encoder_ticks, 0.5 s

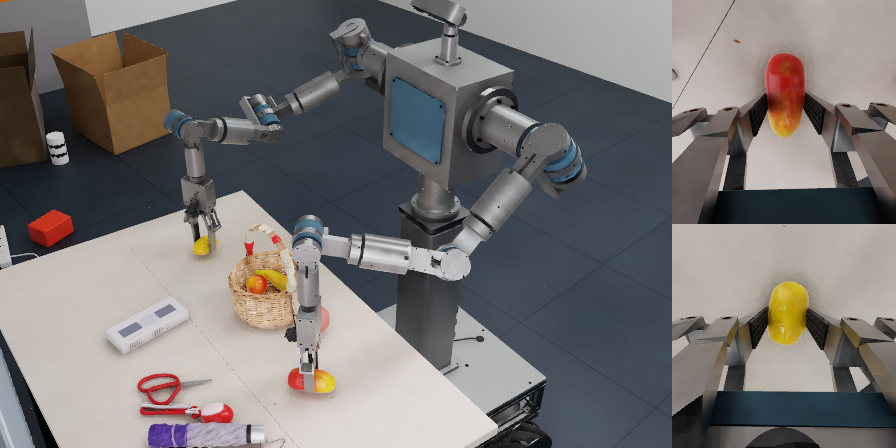R joints 158 -76 -112 -49 27 112 -19, 557 -331 28, 0 0 -100, 45 -89 0, 45. L joints -141 -89 133 -59 -33 100 6, 583 275 29, -1 0 -100, -67 -74 1, 44. Camera 1204 1305 1275, -46 -69 -56, -83 56 0
3840,1178,776,1487,2359,3328,1832,45,438,1030,3557,1381,1671,3183,2120,44

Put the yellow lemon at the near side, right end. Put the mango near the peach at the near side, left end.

3834,1172,790,1418,2358,3388,1892,0,478,1059,3542,1199,1669,3295,1994,0
